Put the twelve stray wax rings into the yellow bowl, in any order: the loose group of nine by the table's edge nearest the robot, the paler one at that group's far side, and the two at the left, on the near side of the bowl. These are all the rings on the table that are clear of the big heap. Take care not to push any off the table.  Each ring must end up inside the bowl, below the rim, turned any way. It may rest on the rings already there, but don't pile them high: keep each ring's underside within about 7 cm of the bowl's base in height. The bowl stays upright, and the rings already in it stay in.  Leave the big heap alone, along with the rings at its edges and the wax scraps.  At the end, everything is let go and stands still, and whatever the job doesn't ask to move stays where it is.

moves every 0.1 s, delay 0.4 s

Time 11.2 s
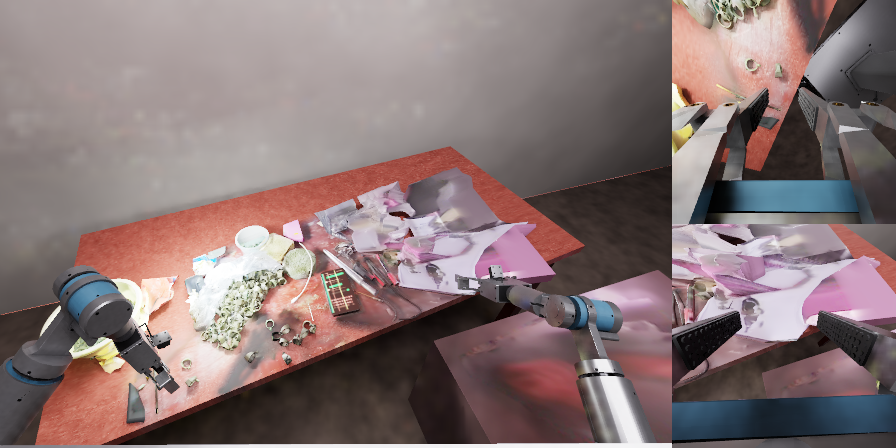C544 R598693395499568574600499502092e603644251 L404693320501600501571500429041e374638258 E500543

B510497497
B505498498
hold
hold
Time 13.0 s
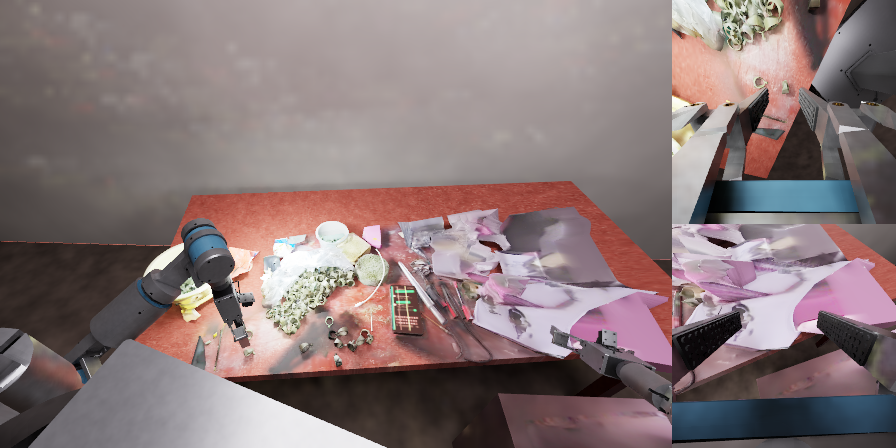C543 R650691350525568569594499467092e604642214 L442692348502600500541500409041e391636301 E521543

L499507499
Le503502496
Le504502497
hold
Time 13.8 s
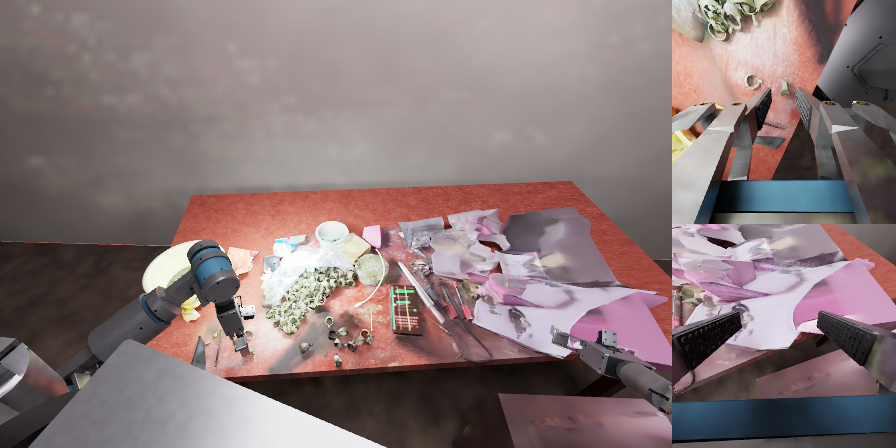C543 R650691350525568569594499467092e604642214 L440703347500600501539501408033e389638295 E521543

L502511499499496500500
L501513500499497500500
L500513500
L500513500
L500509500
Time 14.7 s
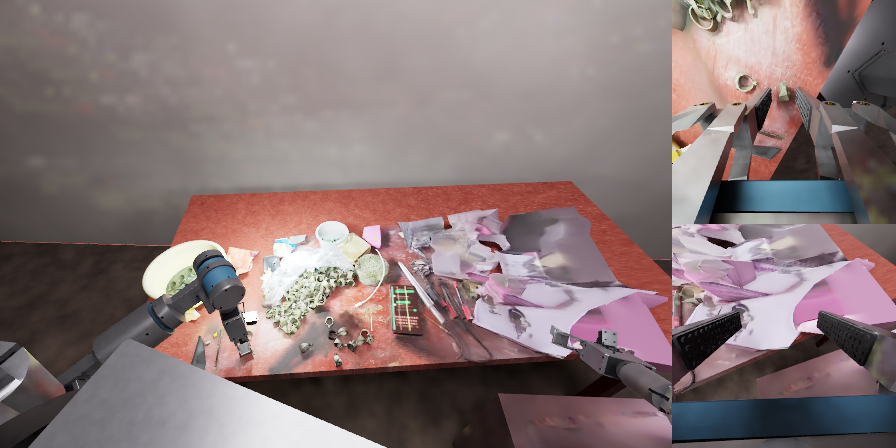C543 R650691350525568569594499467092e604642214 L441710347501600500544500410033e389639293 E521543

L500500500500500500495
L500500500500500500495
L500500500500500500495
L500492500
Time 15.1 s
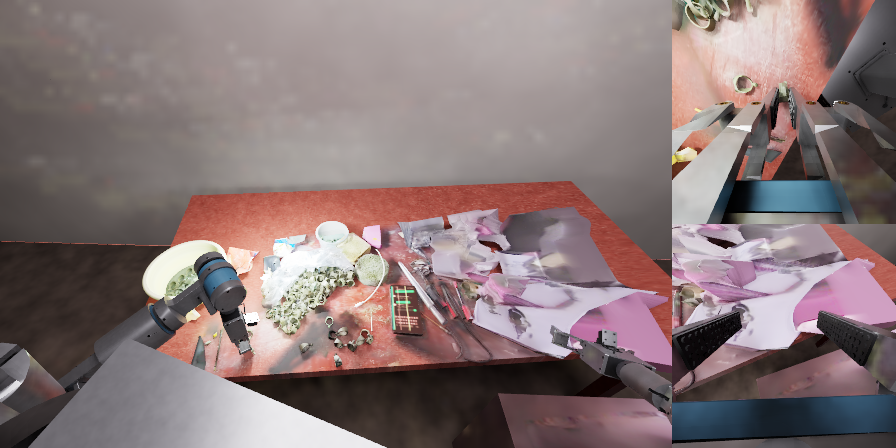C543 R650691350525568569594499467092e604642214 L441711347501600501544500410013e390639292 E521543

L500483500
L499468501
L498454503
L487453516
L476455528
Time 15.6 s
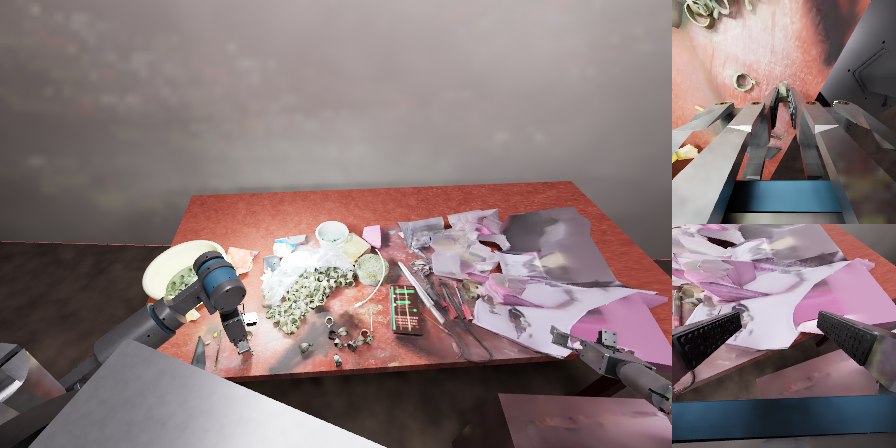C543 R650691350525568569594499467092e604642214 L441709347501600500544500410013e390639292 E521543

L466468539
L459480547e487482525
L456485548e486481524
L456485550
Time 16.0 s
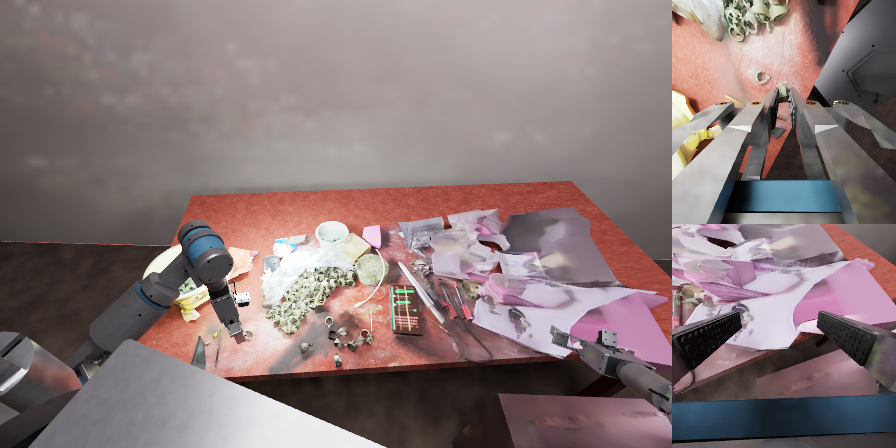C543 R650691350525568569594499467092e604642214 L437691351501600500544499410013e391637300 E521543

L456489548
L457492548
L463499541
L468504534
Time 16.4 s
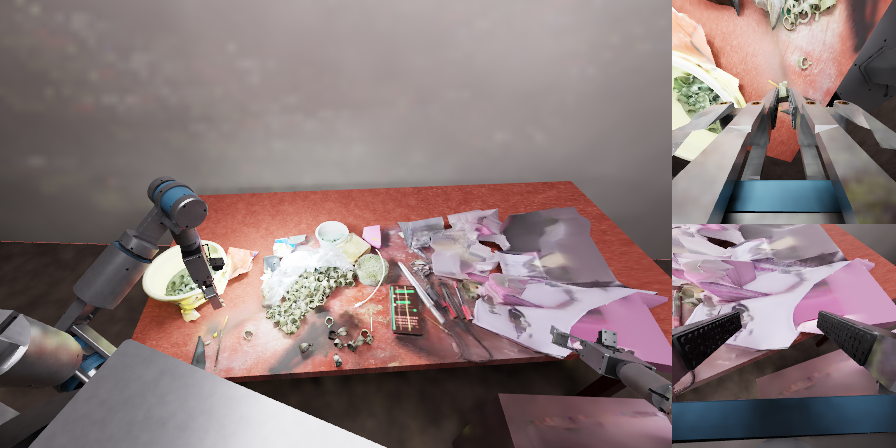C543 R650691350525568569594499467092e604642214 L419683370501600500544499410013e386629311 E521543

L479520524
L487536514
L494534506
L499527502
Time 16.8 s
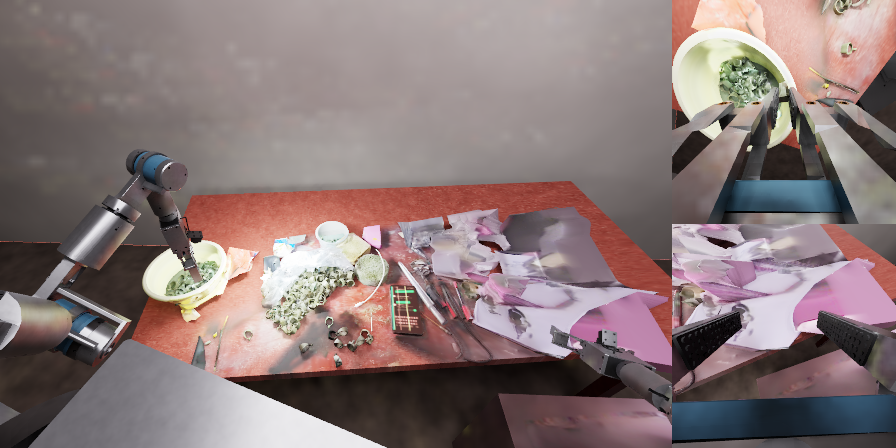C543 R650691350525568569594499467092e604642214 L402681389501600500544500410013e379619320 E521543

L500520500
L500513500
L500506500501500500514
L500502500501500500512
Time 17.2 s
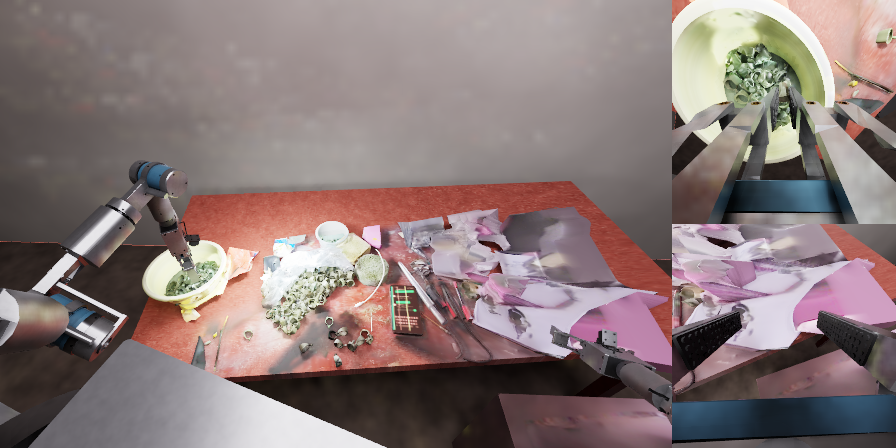C543 R650691350525568569594499467092e604642214 L397693395501600501545500410013e378618321 E521543

L500501500500500500509
hold
hold
hold
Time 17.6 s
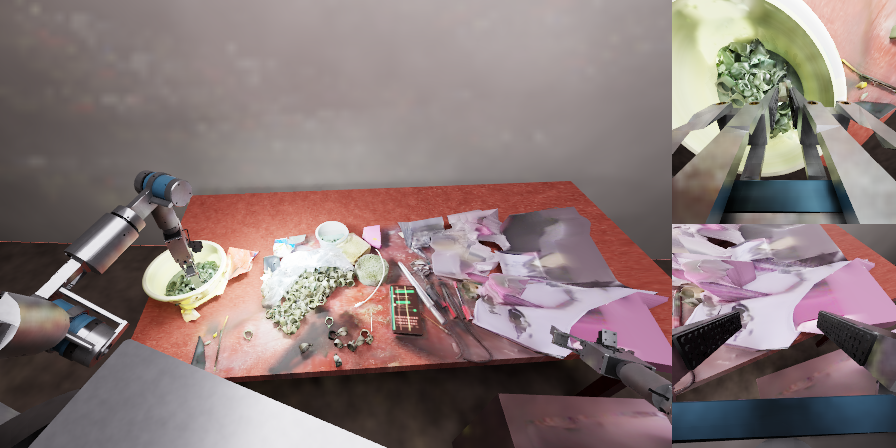C543 R650691350525568569594499467092e604642214 L397698395500600501544501410018e379619320 E521543

hold
L500492500
L500484500
L502470498
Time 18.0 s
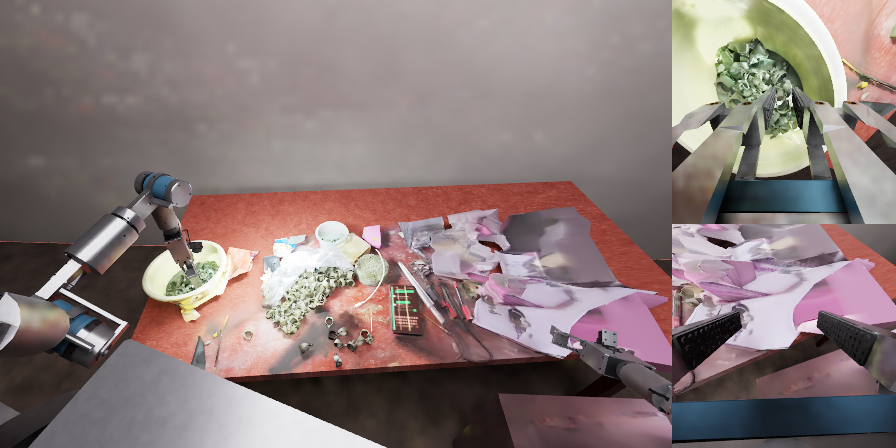C543 R650691350525568569594499467092e604642214 L397698395500600501544501410023e379619320 E521543

L506459497
L520466490
L533474482
L545488475
L554500471500500500500
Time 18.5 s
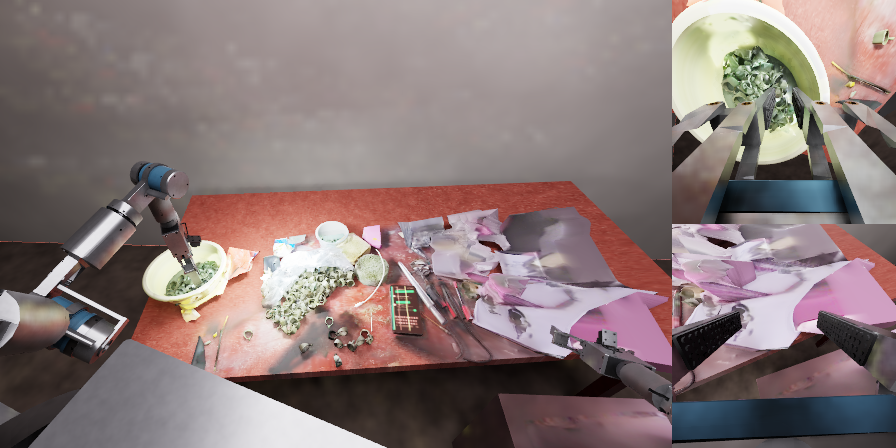C543 R650691350525568569594499467092e604642214 L398689394501600501544500410023e379618321 E521543

L557506468499499500505
L558507468499500500505
L557508469500500500506
L556509468
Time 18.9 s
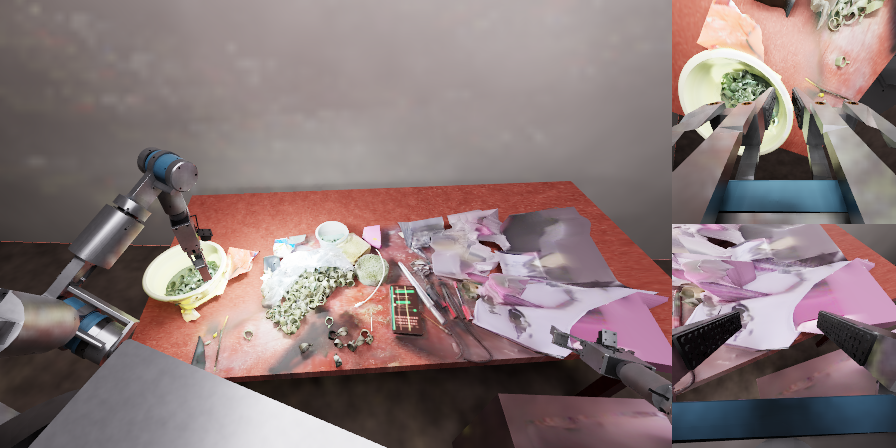C543 R650691350525568569594499467092e604642214 L413680386501600501545501411023e385621321 E521543

L556509468
L557508468
L557509468500500500500
L556510469
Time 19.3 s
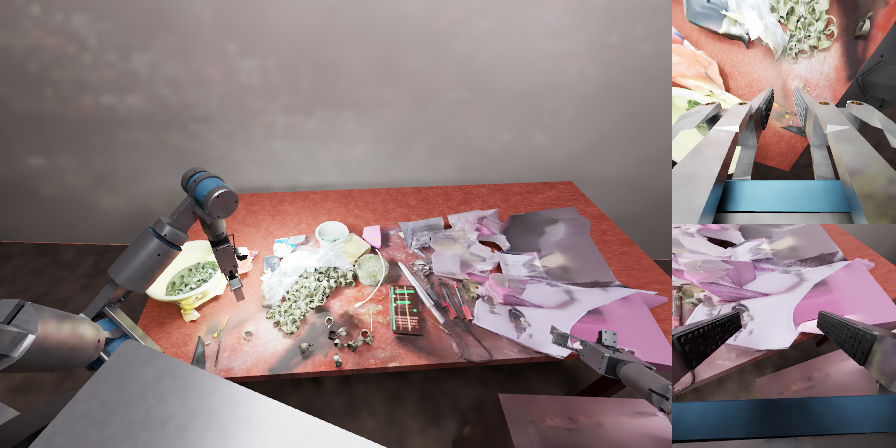C543 R650691350525568569594499467092e604642214 L438683373500600501547501412028e398629317 E521543

L550518473
L542526477
L525531485
L510533494
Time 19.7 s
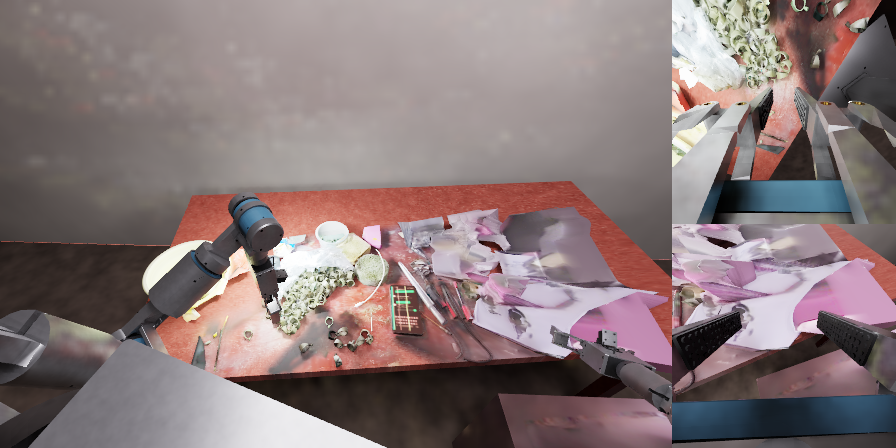C543 R650691350525568569594499467092e604642214 L462687359501600501547501412029e413634312 E521543

L502524499
L500515499
L500507500
hold
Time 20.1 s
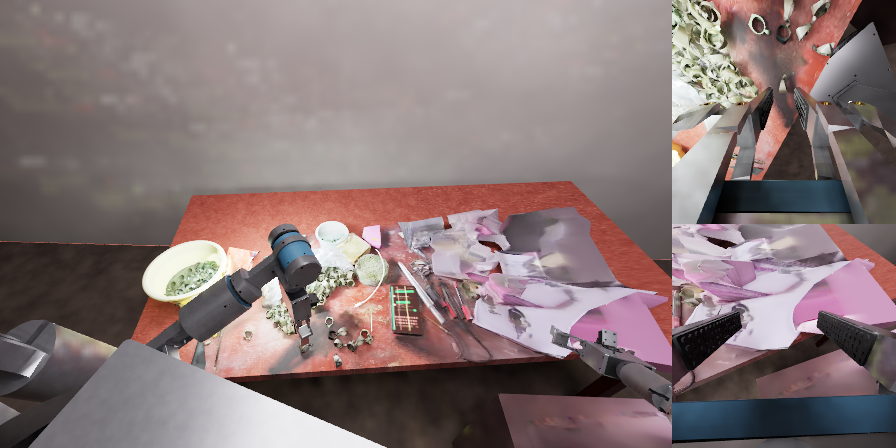C543 R650691350525568569594499467092e604642214 L478698351501600501547500412029e421636306 E521543

hold
hold
L499503501500499500506
L499506503500498500506
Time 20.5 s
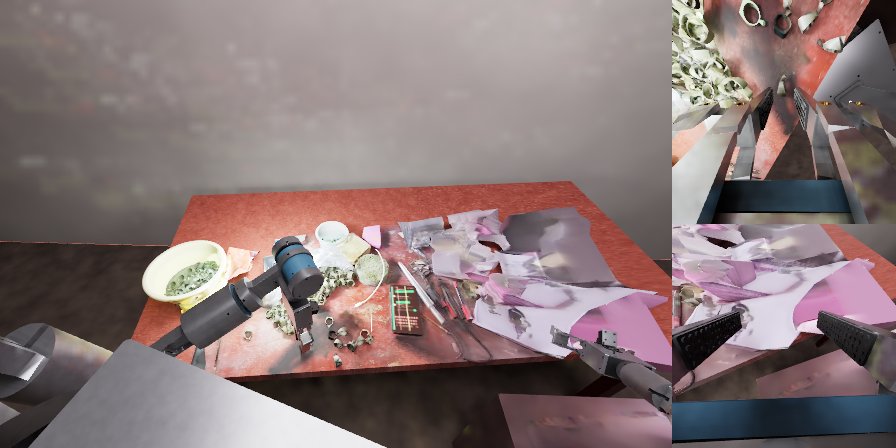C543 R650691350525568569594499467092e604642214 L478704350501600500547500412029e420637304 E521543

L499510503500499500506
L499512501
L499512500
L500511500
L500507501
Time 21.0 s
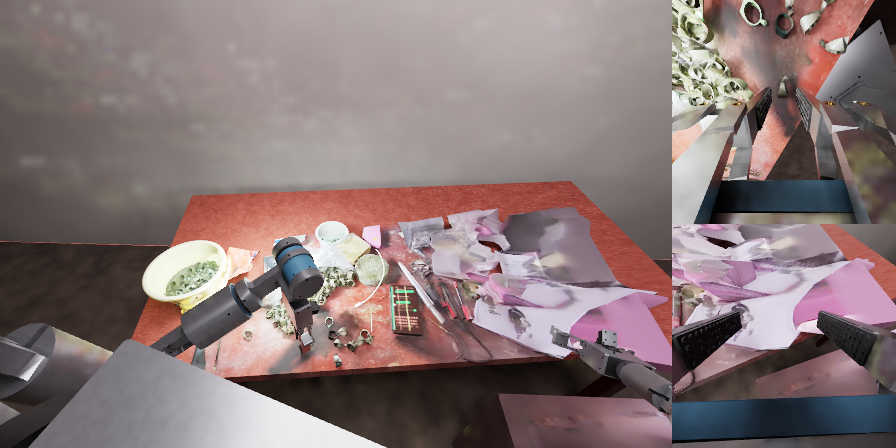C543 R650691350525568569594499467092e604642214 L478706351501600501548500412034e420637304 E521543

L500504501
L500502500500500500471
L499501500500500500471
L499501500500500500482
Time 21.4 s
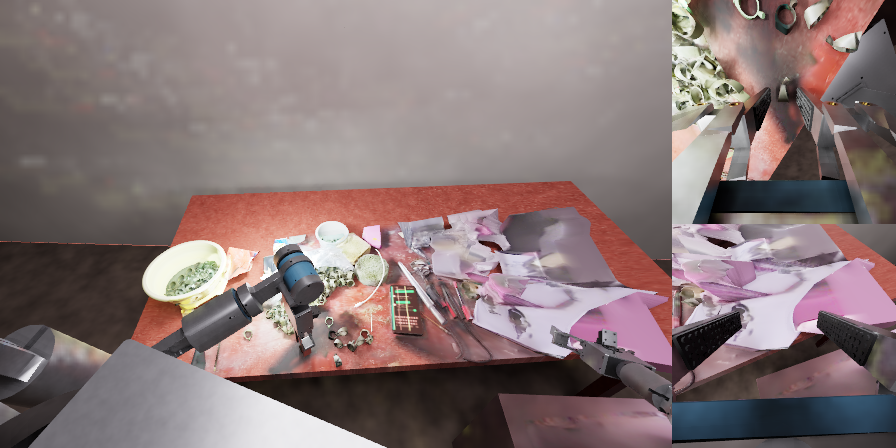C543 R650691350525568569594499467092e604642214 L478710351501600501548500412036e419638303 E521543

L500500500500500500493
L500500501500500500493
L500500500500500500493
hold
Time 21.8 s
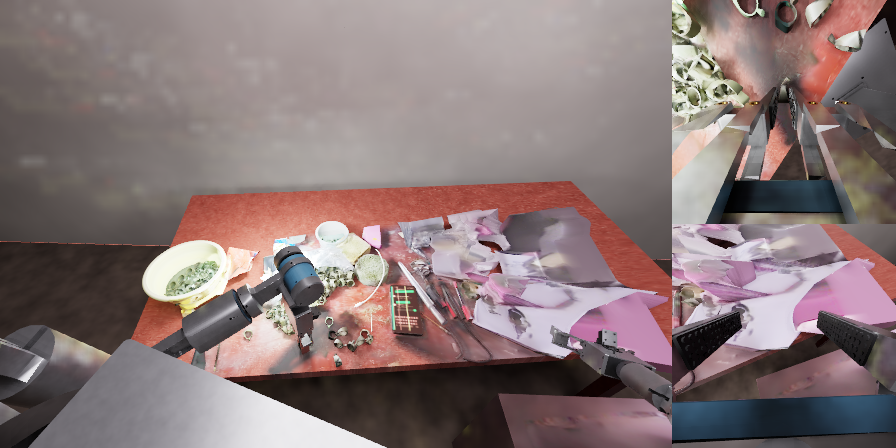C543 R650691350525568569594499467092e604642214 L478711351501600500548500412014e419638303 E521543

L500492500
L500484500
L498468501
L497455502
L484454508
L470458513
L455472520
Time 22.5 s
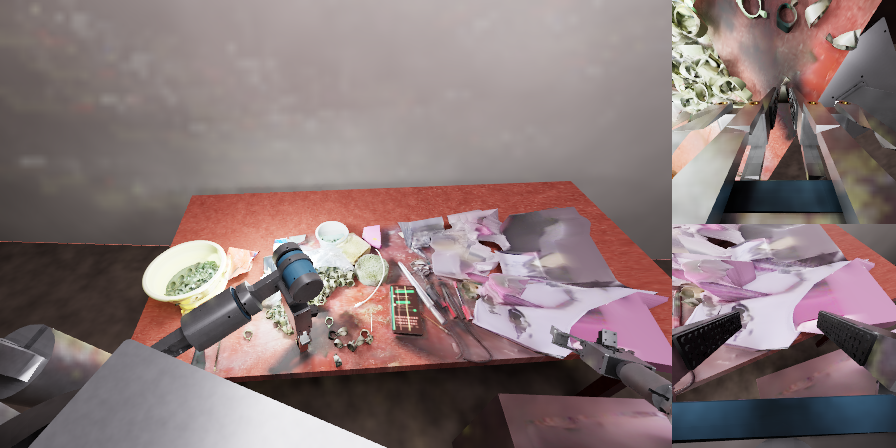C543 R650691350525568569594499467092e604642214 L477707351501600500548500412014e419637304 E521543

L444483525
L439489527
L440491527
L440491527
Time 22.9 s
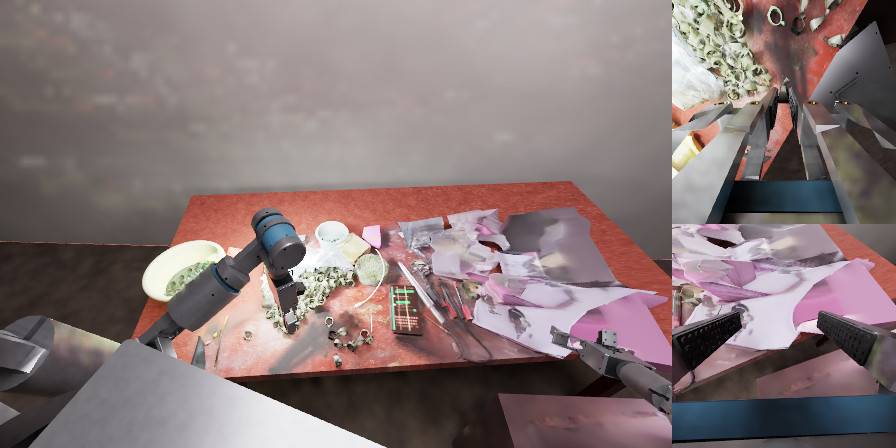C543 R650691350525568569594499467092e604642214 L468689356501600500548500412014e417635310 E521543

L440492526
L439492526
L439492527
L440493527
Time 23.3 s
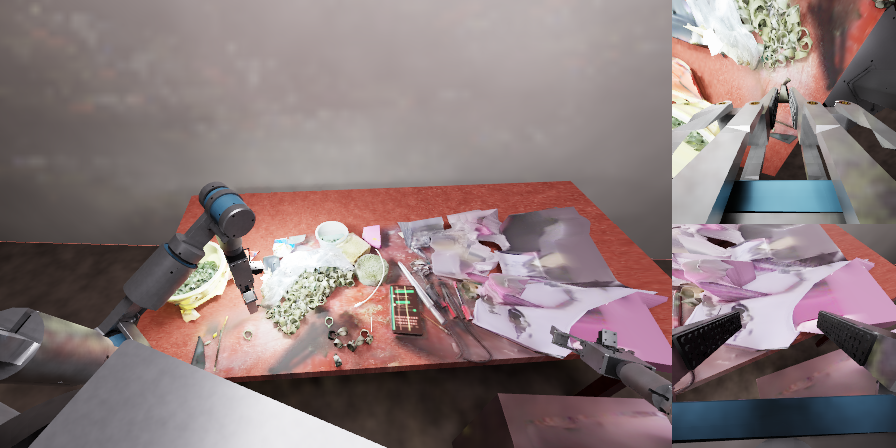C543 R650691350525568569594499467092e604642214 L442684367501600500548500412014e401631314 E521543

L440495526
L445501524
L451506522
L465521515
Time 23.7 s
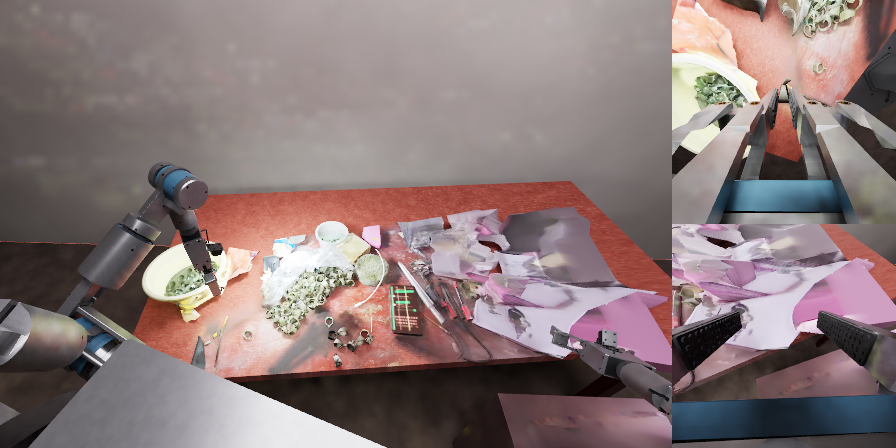C543 R650691350525568569594499467092e604642214 L416681378501600500548500412014e386625316 E521543

L479535509
L491534503
L497527500
L500518500
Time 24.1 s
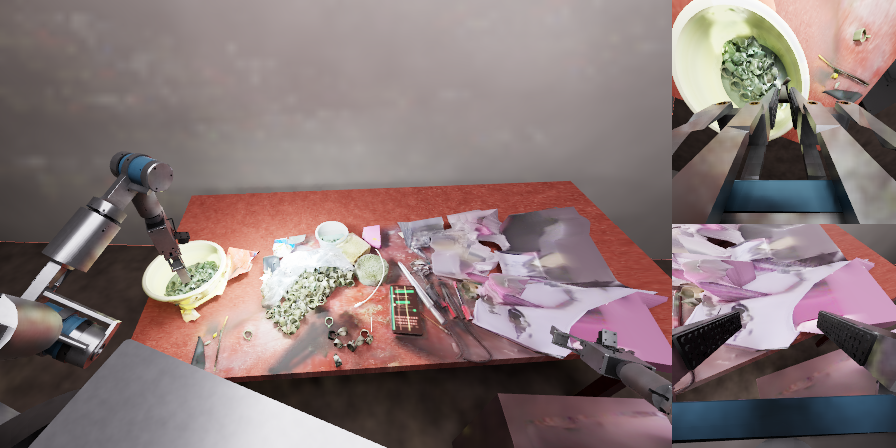C543 R650691350525568569594499467092e604642214 L393683389500600501548500412014e376619318 E521543

L501512500
L500507500500500500514
L500502500500500500512
L501500500500500500509
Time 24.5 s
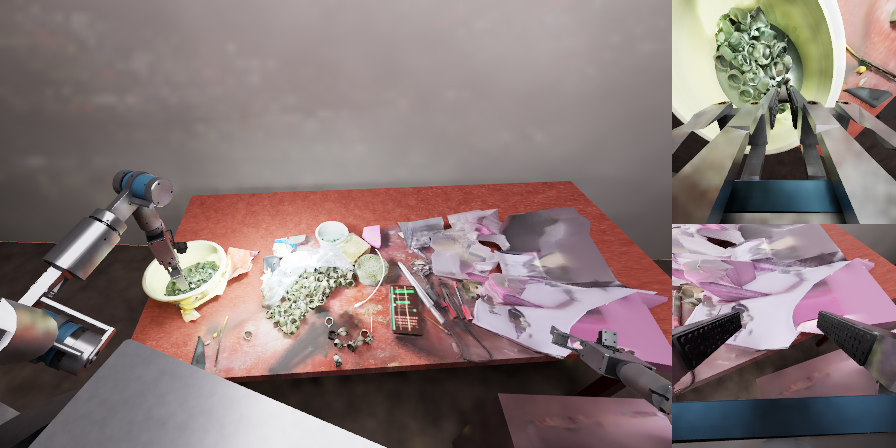C543 R650691350525568569594499467092e604642214 L389695391500600501549501413014e374620316 E521543

hold
hold
hold
L500492500
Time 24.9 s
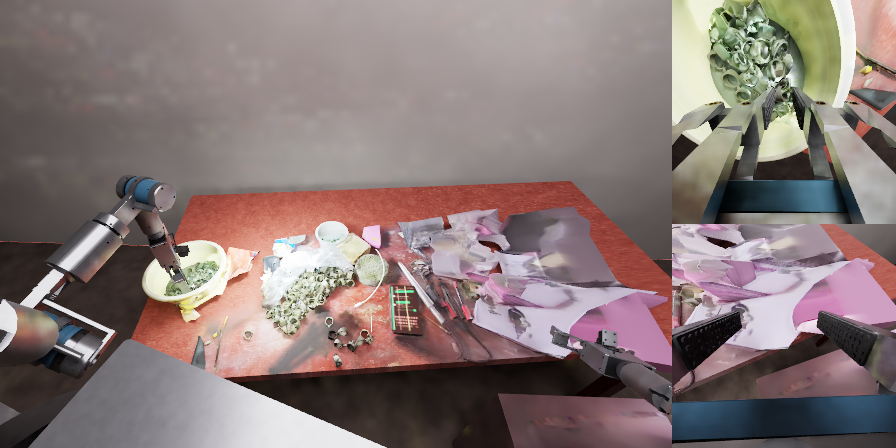C543 R650691350525568569594499467092e604642214 L389698391500600501549501413024e375620315 E521543

L500485500
L503471499
L506460498
L523465496
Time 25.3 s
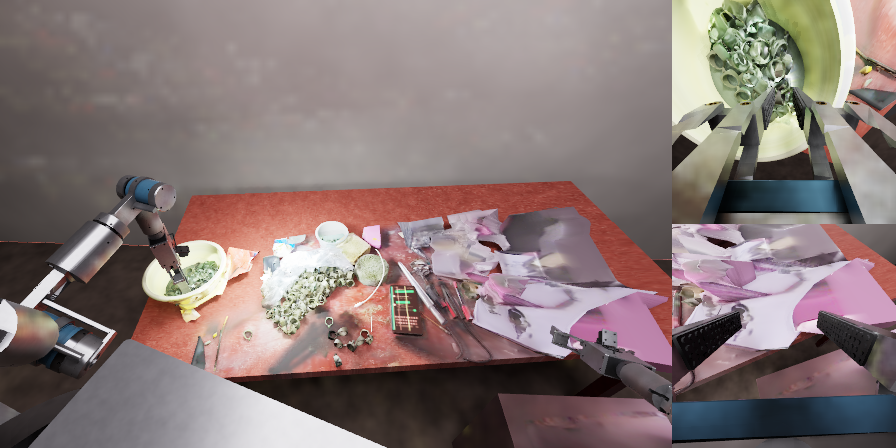C543 R650691350525568569594499467092e604642214 L389698390500600501548500412024e375620315 E521543

L538474492
L552486489500503500500
L560497487500504500500
L563502485500505500500
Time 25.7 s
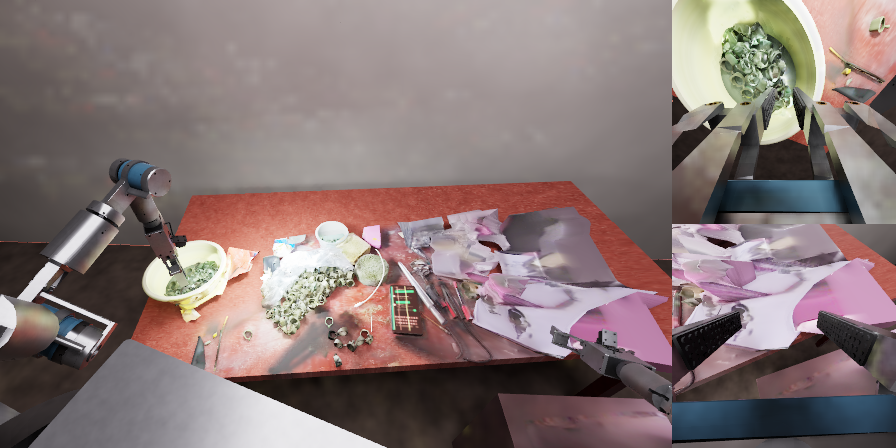C543 R650691350525568569594499467092e604642214 L392685389500600501548500413024e376619318 E521543

L563503485500505500500
L565504485500505500505
L564504486500506500505
L563505486500506500505
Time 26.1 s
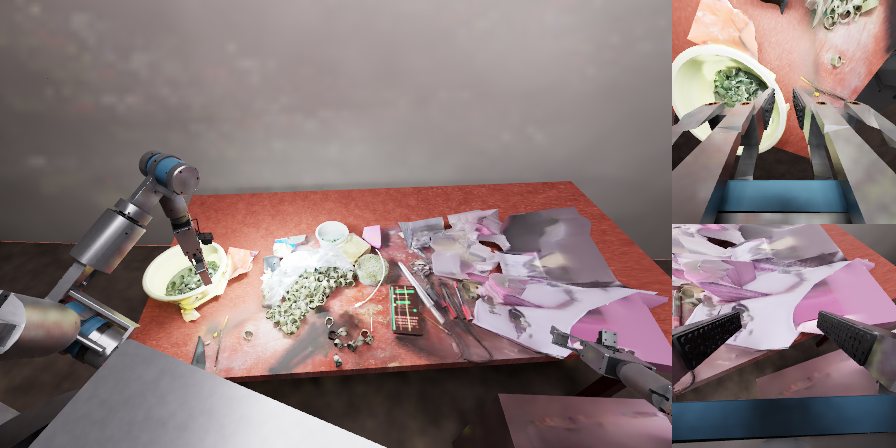C543 R650691350525568569594499467092e604642214 L414680384500600500546500411024e385622321 E521543

L563504485500505500500
L563504485500505500500
L563504486500505499500
L565504485500505499500
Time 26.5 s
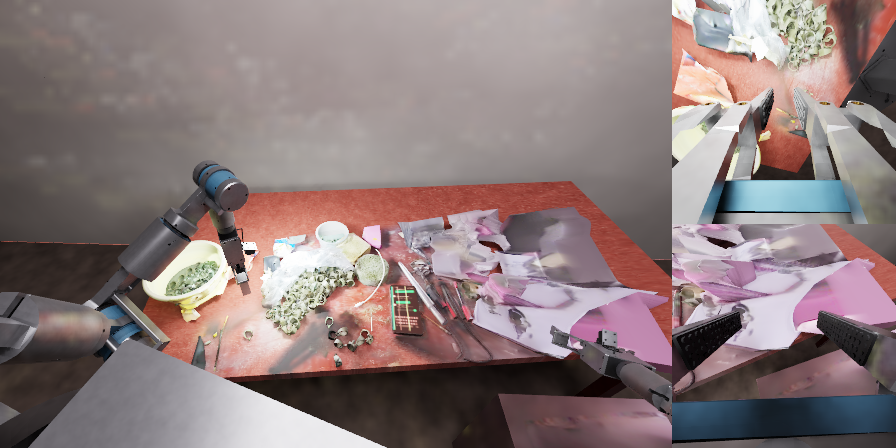C543 R650691350525568569594499467092e604642214 L442682378500600501539501408028e401625322 E521543

L564503485500505500500
L563504486500504500500
L564506485
L554515487
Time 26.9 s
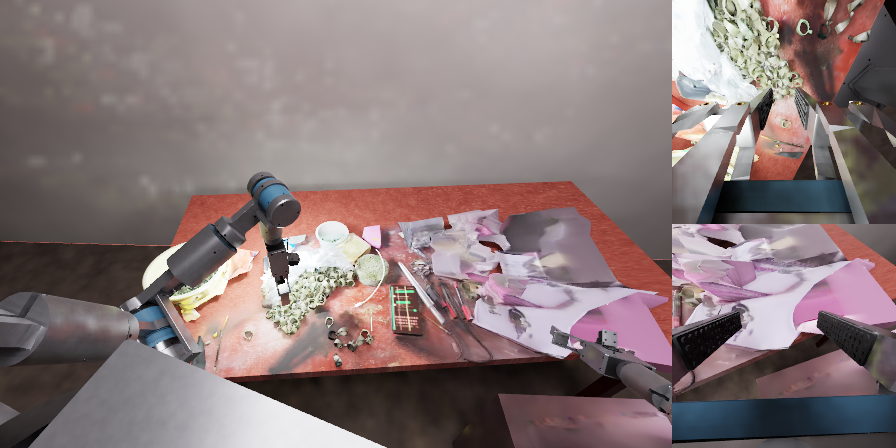C543 R650691350525568569594499467092e604642214 L469684372500600500532500405029e418625323 E521543

L547523489
L528528494e510494502
L510531497e496498504
L502523500
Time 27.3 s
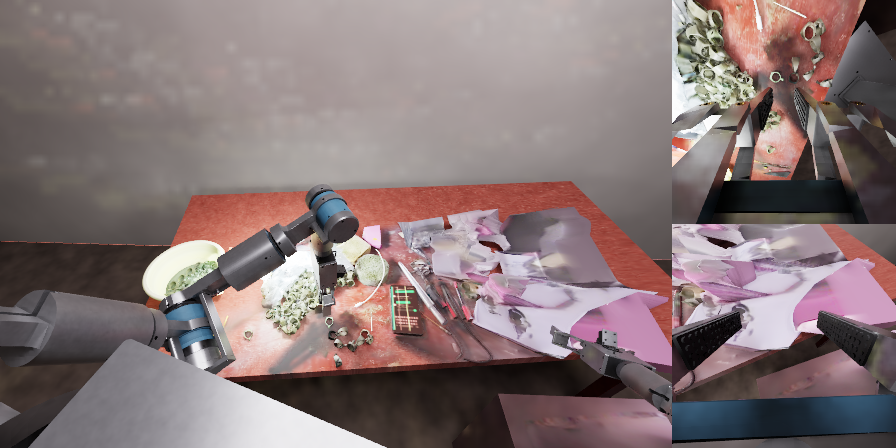C543 R650691350525568569594499467092e604642214 L496687365500600500528500404029e435622323 E521543

L500515500
L500507500
hold
hold
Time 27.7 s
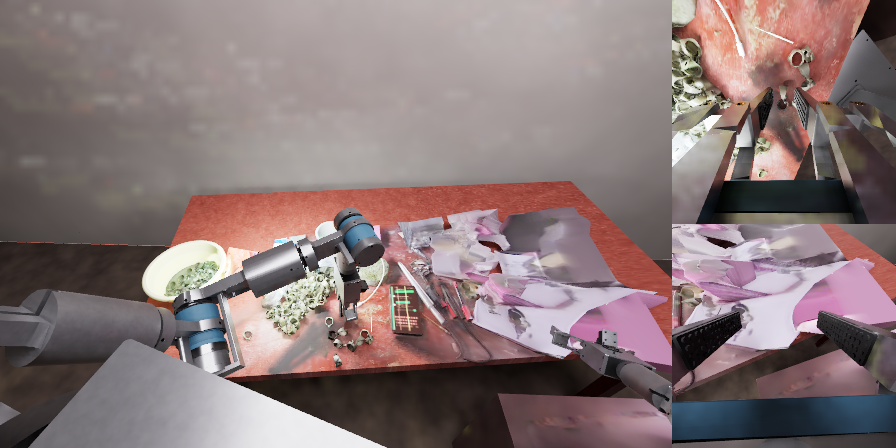C543 R650691350525568569594499467092e604642214 L506699363501600500528500404029e441620323 E521543

hold
L500505500500501500505
L500509501500501500505
L500513501500500500505
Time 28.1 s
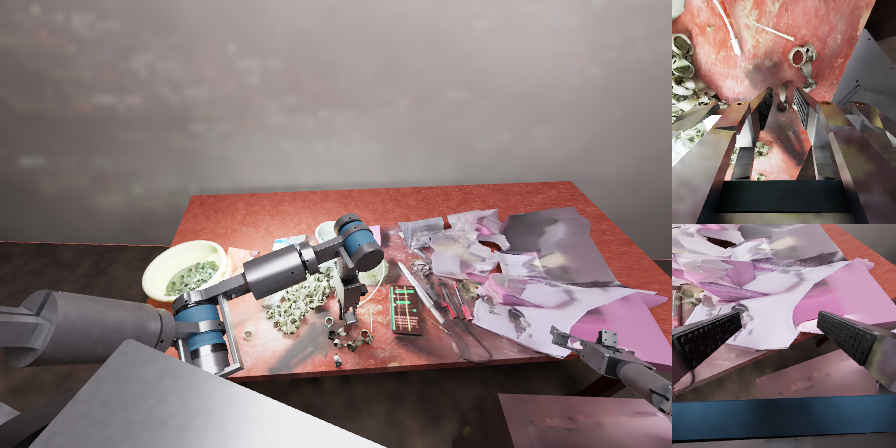C543 R650691350525568569594499467092e604642214 L506701363501600500528500404029e441620322 E521543

L500515500
L500515500e494499505
L500514500e493498506
L499510500
L499506500
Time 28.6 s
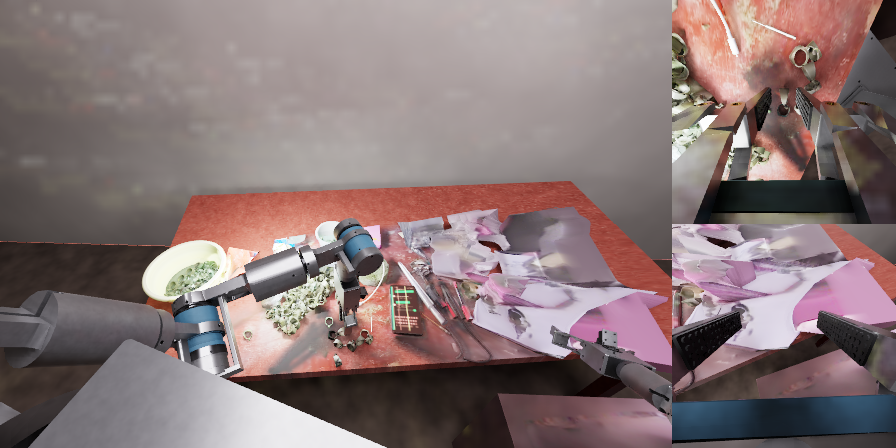C543 R650691350525568569594499467092e604642214 L506706364501600500528500404034e441620322 E521543

L500503500500500500472
L500501500500500500472
L500500500500500500483e495498505
L500500500500500500495e495498505
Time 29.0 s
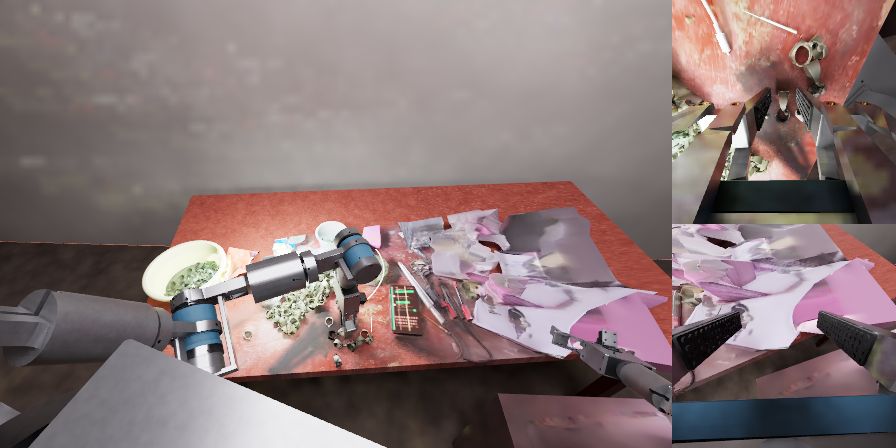C543 R650691350525568569594499467092e604642214 L507711364501600500527500404035e440620323 E521543

L500500500500500500495
L500500500500500500494
hold
L499492500
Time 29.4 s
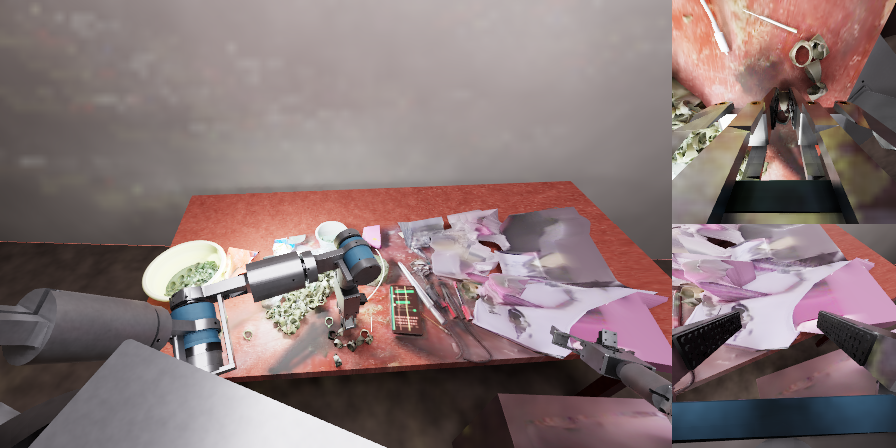C543 R650691350525568569594499467092e604642214 L507711363501600500527500404013e439619324 E521543

L500483500
L498467500
L496453501
L481454508
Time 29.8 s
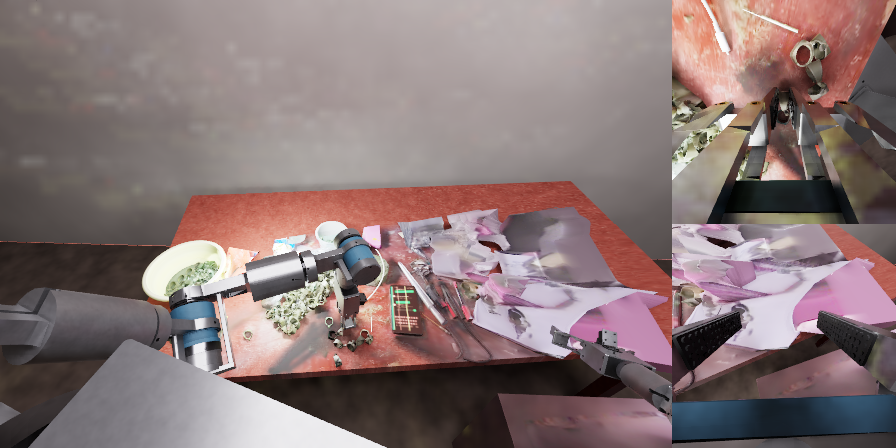C543 R650691350525568569594499467092e604642214 L507711364501600500527500404013e439619325 E521543

L465460514
L449474520500498500490e458499513
L440487523500496500490
L436492524501494500490
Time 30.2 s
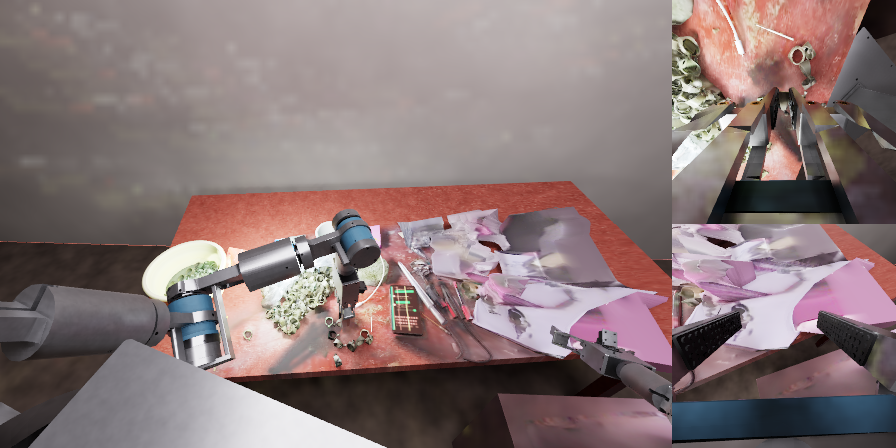C543 R650691350525568569594499467092e604642214 L504696364501600500527500404013e436618327 E521543

L435493524501493500490
L435494523500492500490
L436494523500490500490
L436494523500490500490
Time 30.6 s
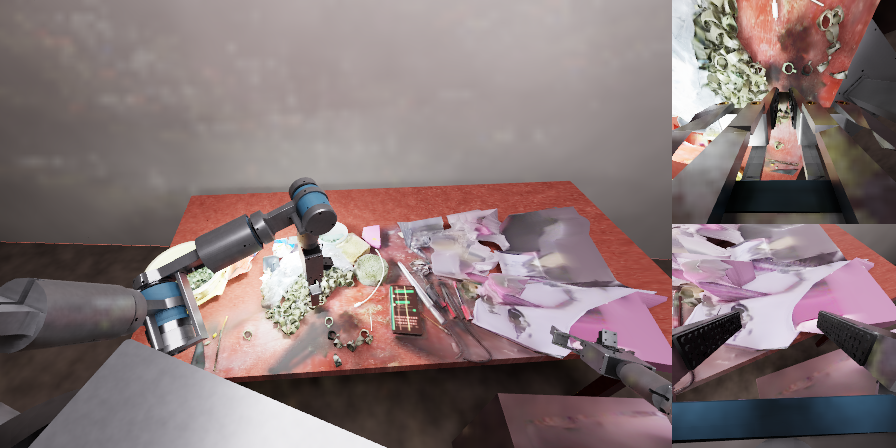C543 R650691350525568569594499467092e604642214 L482686373501600501531501405013e420617332 E521543

L436494524500490500490
L436493524500489500490
L437493523500489500490
L437495523500490500490
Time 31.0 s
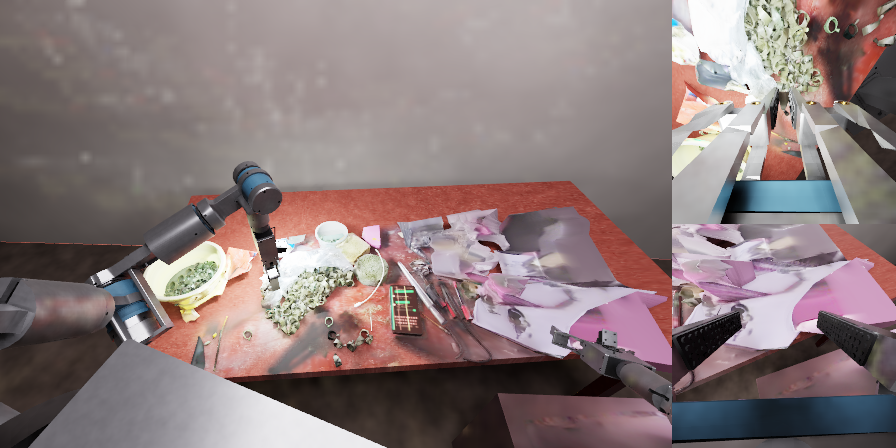C543 R650691350525568569594499467092e604642214 L458683382501600502542501409013e402617332 E521543

L438496523500491500490
L447500520500492500490
L455503517500493500490
L469519512500495500490
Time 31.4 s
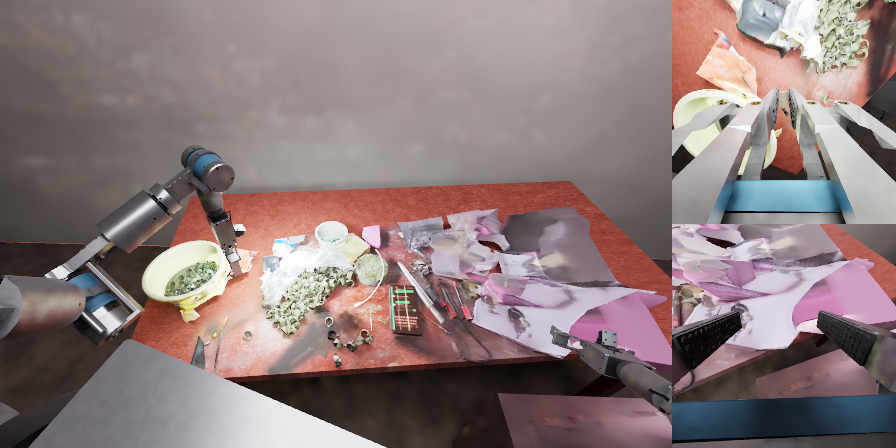C543 R650691350525568569594499467092e604642214 L426680394501600502557501418013e386612331 E521543

L481535508500497500490
L490535503
L498529501
L501520500e506508496
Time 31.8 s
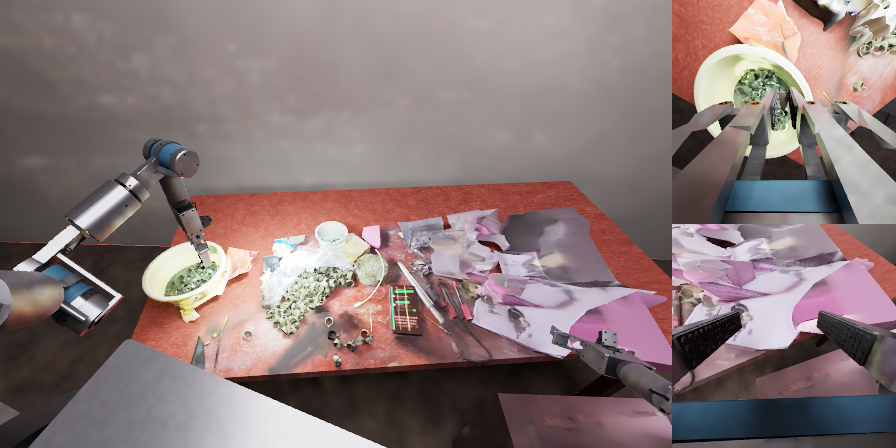C543 R650691350525568569594499467092e604642214 L404682402500600502566501425013e377608330 E521543

L501512500
L501506500500500500514
L501502500500500500512
L500501500500500500510
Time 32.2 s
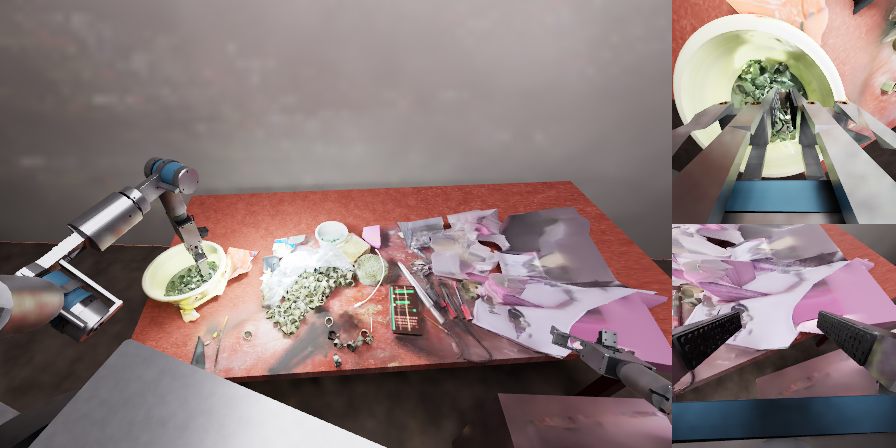C543 R650691350525568569594499467092e604642214 L400695404500600502567501426013e377610329 E521543

hold
hold
hold
L501492500
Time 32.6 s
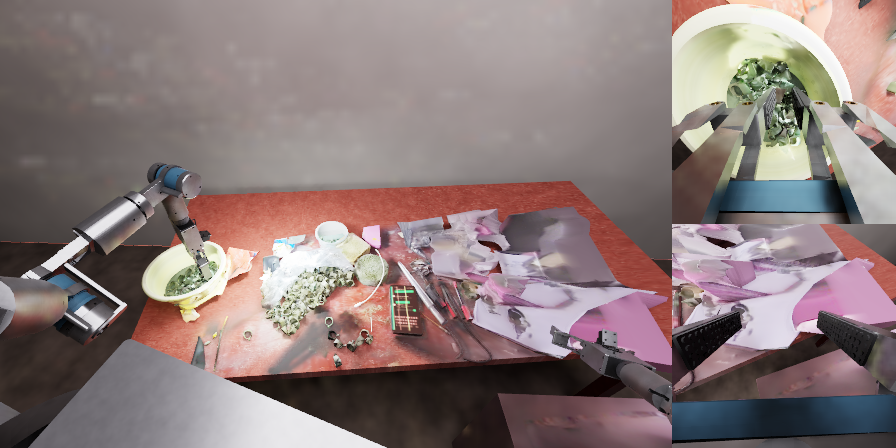C543 R650691350525568569594499467092e604642214 L400698404500600502567501426022e379611328 E521543

L500484500
L502471499
L505460497
L519465490501497500500
L531473482501493500500
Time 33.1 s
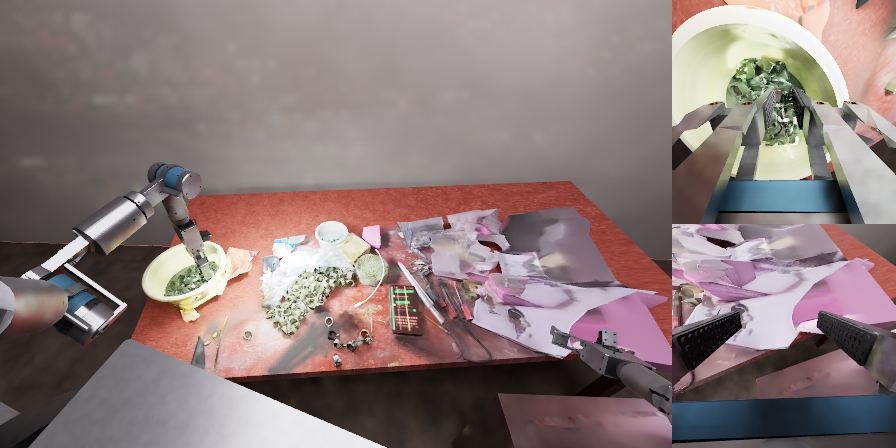C543 R650691350525568569594499467092e604642214 L401697403500600501567501426023e379611328 E521543

L543486474500489499500
L551497469500484499500
L554504466499480500500
L555504467500477500500
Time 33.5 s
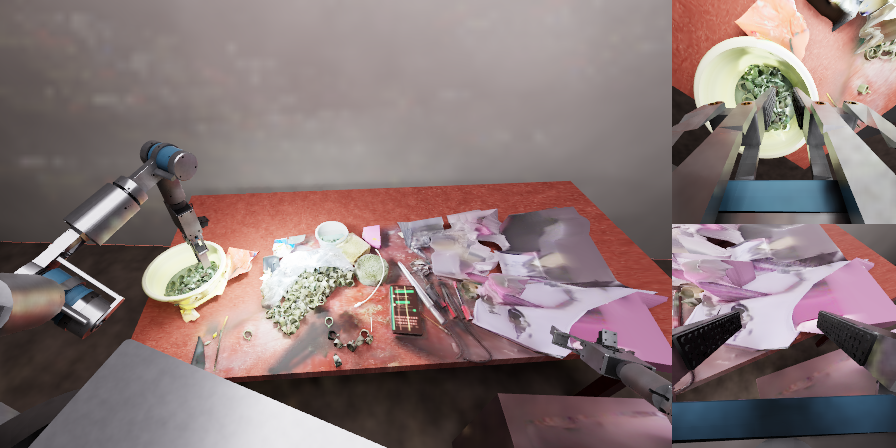C543 R650691350525568569594499467092e604642214 L406681401500600502571502429023e379610329 E521543

L557505466500475499505
L555505466499473499505
L555505466499472500505
L556504467500472500500
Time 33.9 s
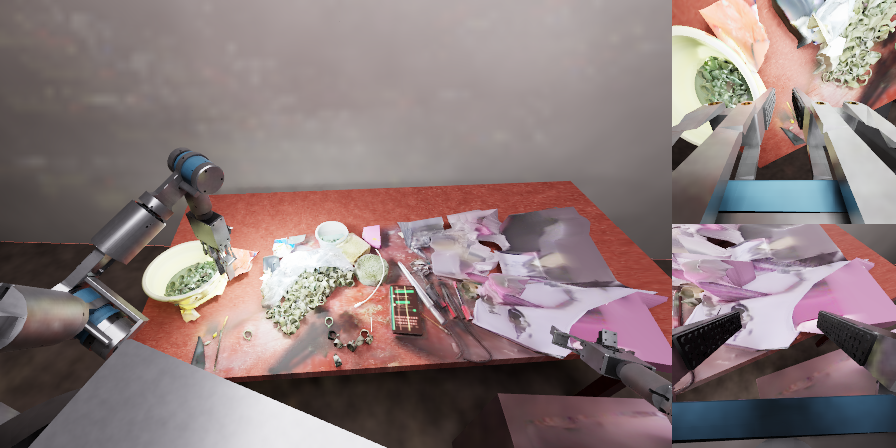C543 R650691350525568569594499467092e604642214 L427680387500600502588501452023e390619325 E521543

L555504467500473500500
L557504465500474499500
L557504465500477499500
L557504466499480500500
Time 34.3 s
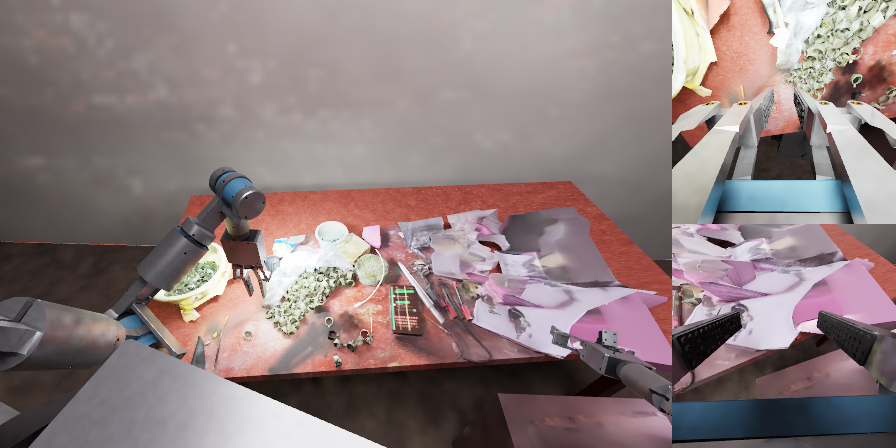C543 R650691350525568569594499467092e604642214 L451682373500600502600500495028e410629318 E521543

L555506467500484500505
L555507466500489500505
L548515471500494500500e515498492
L539523477e502500500
